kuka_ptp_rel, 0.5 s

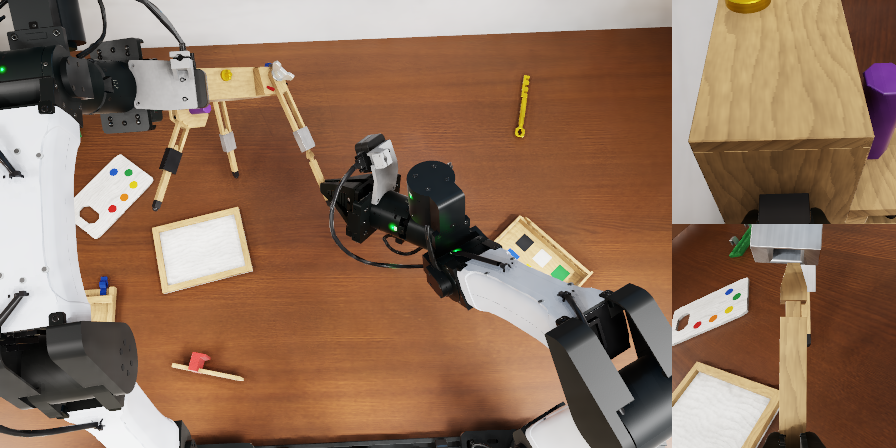R joints 27 96 44 32 -28 18, 373 25 160, 53 79 -31, 65 -62 -45, 7. L joints 6 108 119 -68 22 92, 462 231 294, 53 -33 -78, -84 -5 -55, 14. Camera 27 32 896, 37 -2 -93, -5 -100 0

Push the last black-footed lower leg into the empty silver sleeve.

R: PTP_REL {A1 0.04, A2 -0.07, A3 0.14, A4 -0.24, A5 0.04, A6 0.02}
R: GRIP(0.0)
L: PTP_REL {A1 -0.01, A2 -0.11, A3 -0.16, A4 0.05, A5 0.00, A6 -0.01}
L: GRIP(0.0)
